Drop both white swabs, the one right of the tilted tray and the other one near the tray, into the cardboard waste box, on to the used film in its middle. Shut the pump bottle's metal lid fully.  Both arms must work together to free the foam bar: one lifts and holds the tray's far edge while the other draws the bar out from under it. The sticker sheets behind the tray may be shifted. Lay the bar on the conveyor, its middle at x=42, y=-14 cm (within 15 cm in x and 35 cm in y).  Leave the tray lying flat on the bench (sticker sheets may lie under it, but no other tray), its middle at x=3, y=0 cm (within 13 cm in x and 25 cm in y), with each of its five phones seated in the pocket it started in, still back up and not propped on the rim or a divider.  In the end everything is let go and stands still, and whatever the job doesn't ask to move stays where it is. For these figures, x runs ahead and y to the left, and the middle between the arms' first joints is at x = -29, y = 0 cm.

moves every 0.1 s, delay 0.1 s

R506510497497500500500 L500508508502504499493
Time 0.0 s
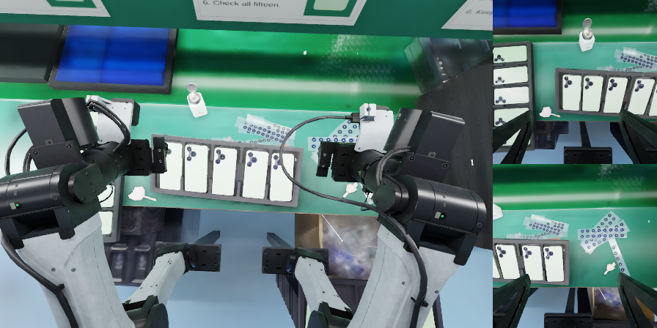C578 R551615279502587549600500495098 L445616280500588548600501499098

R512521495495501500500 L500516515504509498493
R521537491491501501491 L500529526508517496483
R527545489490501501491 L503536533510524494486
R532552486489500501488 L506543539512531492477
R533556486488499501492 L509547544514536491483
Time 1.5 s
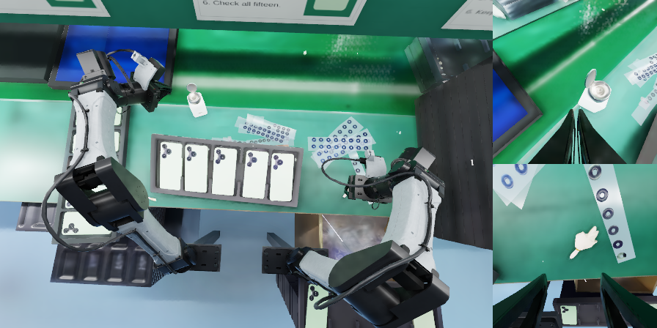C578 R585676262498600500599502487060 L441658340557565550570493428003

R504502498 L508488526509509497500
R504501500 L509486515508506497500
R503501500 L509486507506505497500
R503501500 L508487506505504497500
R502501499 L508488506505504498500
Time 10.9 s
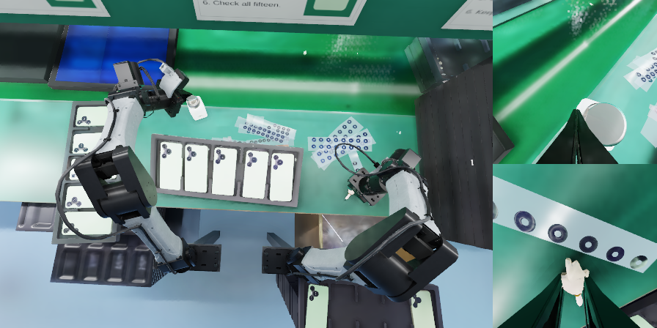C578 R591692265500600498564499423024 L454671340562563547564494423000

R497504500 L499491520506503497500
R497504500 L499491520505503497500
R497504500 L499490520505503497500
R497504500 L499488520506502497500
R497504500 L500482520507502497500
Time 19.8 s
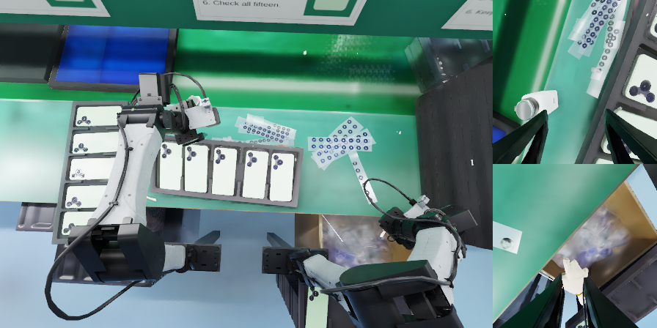C578 R614684234519598500565487425023 L468659307534589531525524406070

R518526462499489499490 L504493451509515539517
R511521473500490500490 L499496464509512533510
R506508489501491499490 L492504484507505522505
R503501499501493499490 L490510497507501513500
R501497503502495499490 L491511507507499507500
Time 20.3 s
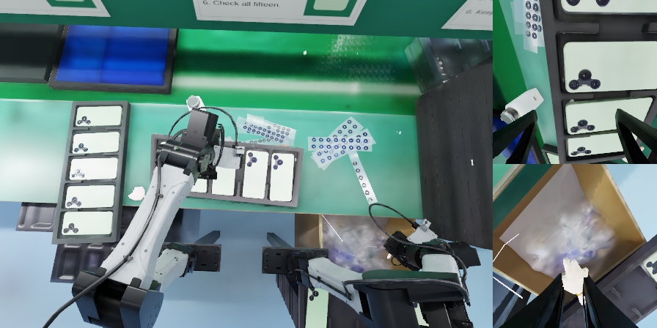C578 R621694219521598499570484430023 L473663290504595531493531405090

R502496503502497499490 L494512507505499504500
R502496503502498499490 L496505506504500503500
R502496503 L497500502502500502500
R502496502 L498494502503500501500
R502496501 L498492503504500501500
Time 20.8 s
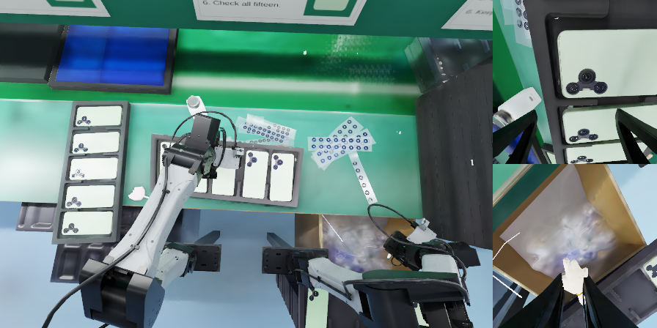C578 R621694219521598501572485432023 L472668291500594533492533406090

R502496501 L498492503504500501500
R502497501 L498492502504500501500
R502497500 L499493501503501501500
R502497500 L499493501
R502497500 L500493501
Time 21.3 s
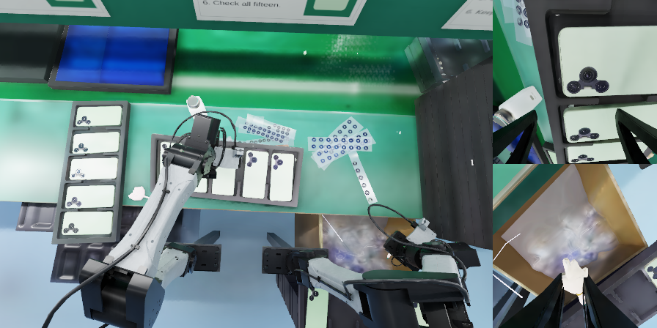C578 R620694220521598502572485433023 L471668292499594534492534406090

R502497500 L500494501
R502497500 L501496501
R502497500
R502497500
R502497500
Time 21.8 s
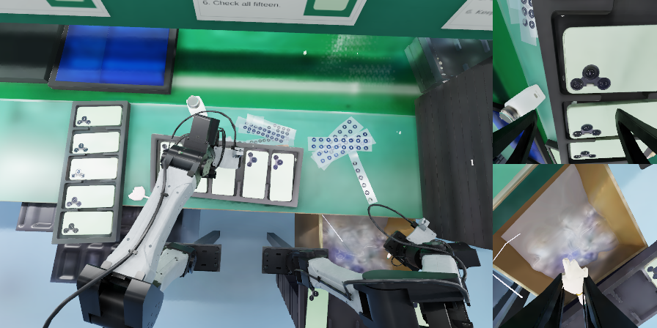C578 R620694220521598502572485433023 L471667292499593536491536407090

R502497500
R501498500
hold
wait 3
R501500500500500500540 L500504502
R501500500500500500540 L501508503
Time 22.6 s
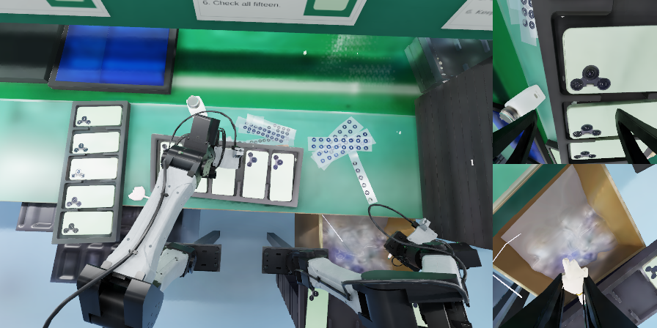C578 R621693220522598502572485433028 L471667292500593536491536407090

R501500500500500500540 L501511503
R501500500500500500514 L500515499
R501500500500500500506 L499517499497500500500
L499518499496500501500
L499519499496500501500
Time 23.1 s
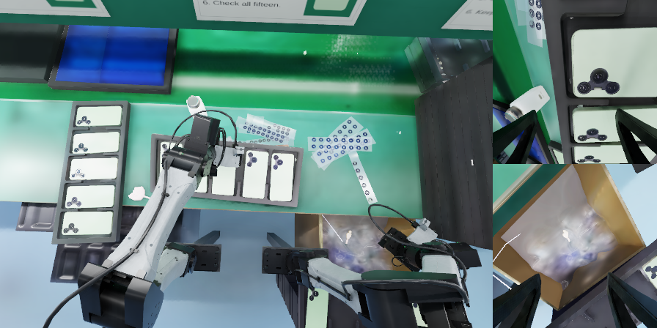C578 R621693220522598502572485432074 L472667294500592540492540409090

L498518499496500501500
L498516498496500501500
L498513498496500501500
L498512497496500501500
L498511497496500501500
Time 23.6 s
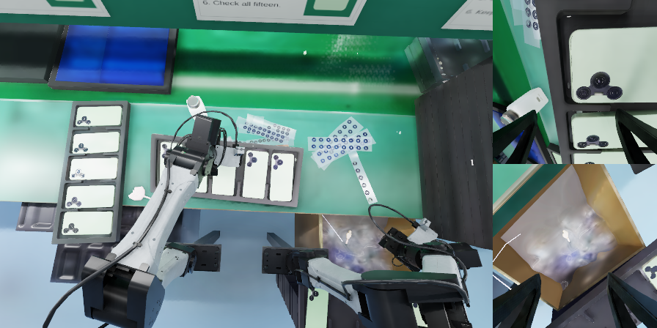C578 R621693220522597502572485432074 L472670295500592539491539408090

L498511497496500501500
L498511498496500500500
L498509498497500500500
L498506498
L500503499
hold
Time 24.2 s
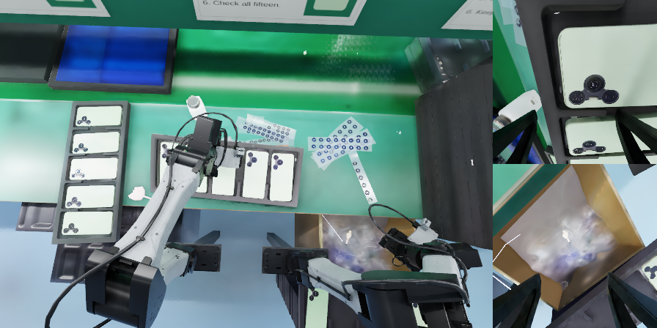C578 R621693220522597502572485432074 L472672294500593537490536407090

hold
hold
R494493507500494501500 L500502501500500500489
R489486514501489502500 L500504502500500500489
R482471527502479502500 L500504501499499500460
R479457540504470500500 L499503500499499500460
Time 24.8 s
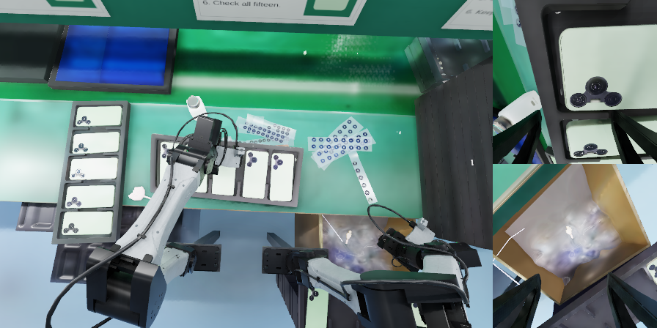C578 R617692220517599502576488436074 L472673294500593537490536407073

R474454553506463499500 L499501500500500500460
R469458559507460500500 L500501500500500500460
R462470563507456502500 L499501500500500500460
R460479564508454503500
R457486566508453504500 L499496498503500499490
